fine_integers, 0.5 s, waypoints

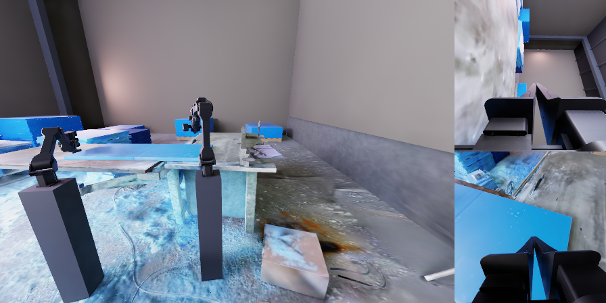R 437 -312 173, 68 16 -71, 21 -98 -1, 0. L 638 691 94, 91 42 2, -3 0 100, 0. Camera -842 -387 378, 95 -14 -28, -15 -99 0
43695,-31187,17266,-28111,-2993,-11521,0,63844,69107,9389,9487,15039,15320,0

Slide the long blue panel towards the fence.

43788,-31152,18889,-27737,-3213,-12153,0,64210,69022,9362,9369,15109,15452,0
